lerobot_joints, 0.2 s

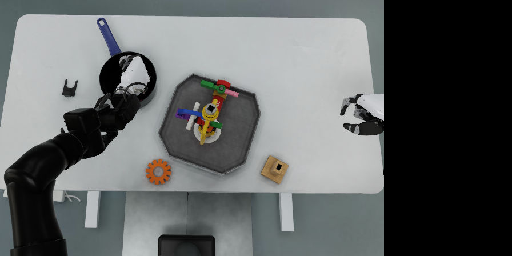R joints 36 -67 54 67 -86 40 21, 421 -392 152, -12 70 -70, 98 17 0, 22, tips -54 116 196, -56 175 187, -64 128 153, -84 130 144, -104 131 134. L joints -86 11 39 -58 109 -3 17, 581 195 27, 26 35 -90, 67 -73 -9, 17, tips 38 130 191, 45 178 196, 56 131 159, 76 135 150, 96 137 141. Camera 181 -6 993, 24 0 -97, 2 -100 0
{"right_j1.pos": 36.4, "right_j2.pos": -67.3, "right_j3.pos": 54.2, "right_j4.pos": 66.9, "right_j5.pos": -85.8, "right_j6.pos": 40.4, "right_j7.pos": 21.0, "right_grip.pos": 22, "right_thumb_x.pos": -53.9, "right_thumb_y.pos": 116.3, "right_thumb_z.pos": 196.2, "right_index_x.pos": -55.7, "right_index_y.pos": 175.3, "right_index_z.pos": 187.3, "right_middle_x.pos": -63.5, "right_middle_y.pos": 128.3, "right_middle_z.pos": 152.7, "right_ring_x.pos": -84.0, "right_ring_y.pos": 130.5, "right_ring_z.pos": 144.2, "right_little_x.pos": -103.6, "right_little_y.pos": 130.9, "right_little_z.pos": 133.8, "left_j1.pos": -86.4, "left_j2.pos": 10.9, "left_j3.pos": 39.0, "left_j4.pos": -58.1, "left_j5.pos": 108.8, "left_j6.pos": -3.0, "left_j7.pos": 16.6, "left_grip.pos": 18, "left_thumb_x.pos": 38.1, "left_thumb_y.pos": 130.2, "left_thumb_z.pos": 190.6, "left_index_x.pos": 44.9, "left_index_y.pos": 177.9, "left_index_z.pos": 195.5, "left_middle_x.pos": 55.7, "left_middle_y.pos": 130.6, "left_middle_z.pos": 159.1, "left_ring_x.pos": 75.7, "left_ring_y.pos": 134.5, "left_ring_z.pos": 150.3, "left_little_x.pos": 95.6, "left_little_y.pos": 137.5, "left_little_z.pos": 140.9}

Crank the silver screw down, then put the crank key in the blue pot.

{"right_j1.pos": 36.4, "right_j2.pos": -67.3, "right_j3.pos": 54.2, "right_j4.pos": 66.9, "right_j5.pos": -85.8, "right_j6.pos": 40.4, "right_j7.pos": 21.0, "right_grip.pos": 27, "right_thumb_x.pos": -53.9, "right_thumb_y.pos": 116.8, "right_thumb_z.pos": 196.1, "right_index_x.pos": -55.7, "right_index_y.pos": 174.9, "right_index_z.pos": 187.3, "right_middle_x.pos": -63.5, "right_middle_y.pos": 128.3, "right_middle_z.pos": 152.7, "right_ring_x.pos": -84.0, "right_ring_y.pos": 130.5, "right_ring_z.pos": 144.2, "right_little_x.pos": -103.6, "right_little_y.pos": 130.9, "right_little_z.pos": 133.8, "left_j1.pos": -83.0, "left_j2.pos": 8.8, "left_j3.pos": 39.6, "left_j4.pos": -54.5, "left_j5.pos": 109.6, "left_j6.pos": -1.8, "left_j7.pos": 17.0, "left_grip.pos": 0, "left_thumb_x.pos": 38.1, "left_thumb_y.pos": 130.1, "left_thumb_z.pos": 190.6, "left_index_x.pos": 44.9, "left_index_y.pos": 177.7, "left_index_z.pos": 195.6, "left_middle_x.pos": 55.7, "left_middle_y.pos": 130.6, "left_middle_z.pos": 159.1, "left_ring_x.pos": 75.7, "left_ring_y.pos": 134.5, "left_ring_z.pos": 150.2, "left_little_x.pos": 95.6, "left_little_y.pos": 137.5, "left_little_z.pos": 140.9}
